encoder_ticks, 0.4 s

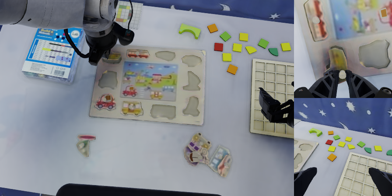R joints -114 -83 124 -133 -10 49 55, 353 -297 132, 77 24 -59, 27 -96 -3, 82. L joints -19 -75 59 -78 -57 20 -43, 465 140 48, -1 1 -100, -98 18 1, 10. Camera 81 -4 794, 33 2 -94, 7 -100 0
748,1103,3454,537,1934,2608,2673,82,1835,1197,2719,1158,1396,2272,1561,10

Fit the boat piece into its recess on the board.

748,1103,3454,537,1934,2608,2673,82,1851,1193,2720,1168,1398,2270,1568,0
